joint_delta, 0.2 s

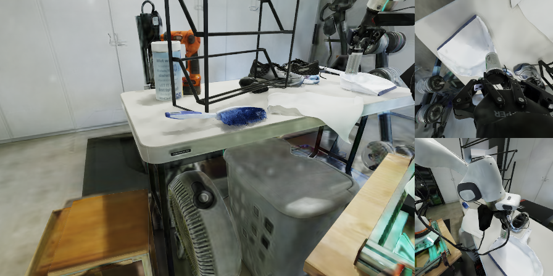R joints -25 6 -28 -123 17 151 -30, 506 401 163, 24 32 -92, -81 59 -1, 50. Camera -636 51 253, 59 68 -43, 75 -66 -1

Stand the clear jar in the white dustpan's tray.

R470551490551533482497460
